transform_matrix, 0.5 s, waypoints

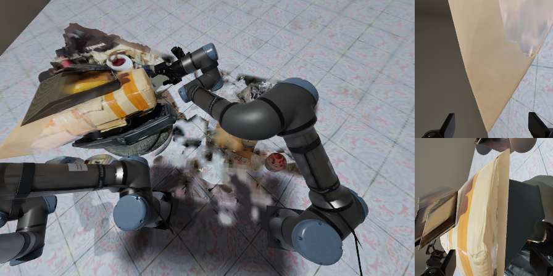R 601 368 458, -23 91 -35, 29 -28 -92, 88. L 114 961 445, 63 73 -27, -15 -23 -96, 88. Camera 84 5 1017, 37 11 -92, 12 -99 -7
right matrix: 0.928 0.290 -0.235 0.601 0.317 -0.278 0.907 0.368 0.198 -0.916 -0.350 0.458; gripper: 0.088
left matrix: 0.760 -0.148 0.633 0.114 -0.649 -0.227 0.726 0.961 0.037 -0.963 -0.269 0.445; gripper: 0.088

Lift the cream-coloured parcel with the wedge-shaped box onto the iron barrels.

right matrix: 0.924 0.274 -0.267 0.607 0.335 -0.239 0.912 0.398 0.186 -0.932 -0.312 0.448
left matrix: 0.756 -0.148 0.638 0.119 -0.654 -0.184 0.733 0.987 0.009 -0.972 -0.236 0.437
